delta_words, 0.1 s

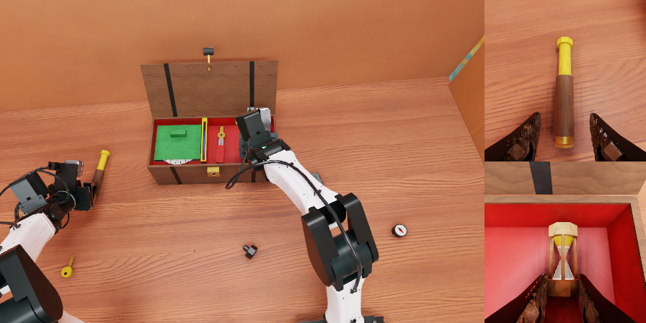R 34 805 453, -1 77 63, 100 -1 2, 26. L -449 844 332, 6 71 70, 100 0 -9, 50. Camera 909, -1 90 43, 100 1 0

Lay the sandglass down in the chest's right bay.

R left 2 up 2 away 2 tipaway 0 close 5 L right 0 open 1
